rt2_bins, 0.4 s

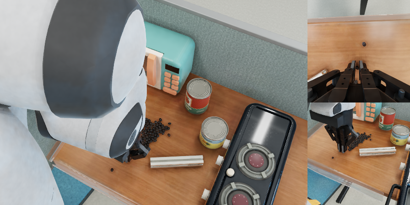R 290 69 25, -9 1 -100, 2 100 0, 7. Camera 10 -169 851, 46 26 -85, 49 -87 0

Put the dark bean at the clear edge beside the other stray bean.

0 127 128 139 128 128 128 254
